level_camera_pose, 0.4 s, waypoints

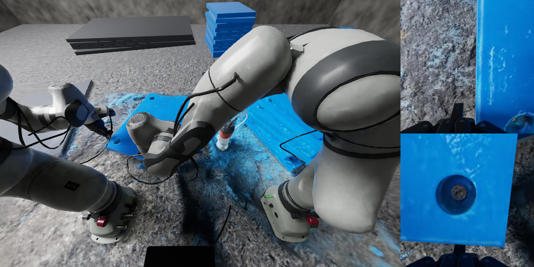R -197 634 250, -2 100 -3, 97 1 -24, 0. L -537 635 432, -1 100 1, 96 1 -28, 0. Camera 721, 0 81 59, 100 0 0
R451659313498600497597501476000 L366659358499600501596501472000

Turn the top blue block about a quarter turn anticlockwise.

R448659312500600498597500474001 L365659358499600501596501472000
